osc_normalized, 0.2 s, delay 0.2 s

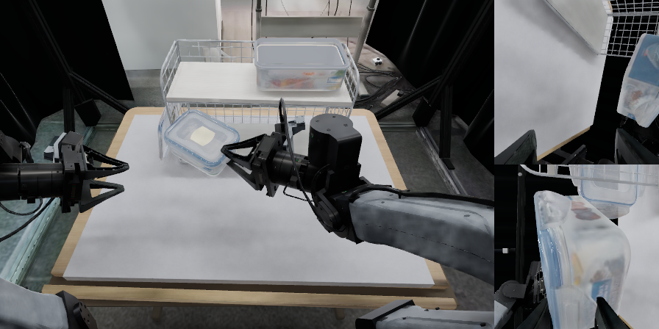R 282 4 186, 43 89 -16, 2 -18 -98, 30. L 259 214 148, 42 -79 -45, 21 -39 90, 54. Camera -72 -27 565, 66 1 -75, 1 -100 0

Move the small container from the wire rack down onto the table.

[-0.031, 0.035, -0.191, 0.002, 0.023, 0.023, 1.00, 0.000, 0.000, 0.000, 0.000, 0.000, 0.000, -0.10]
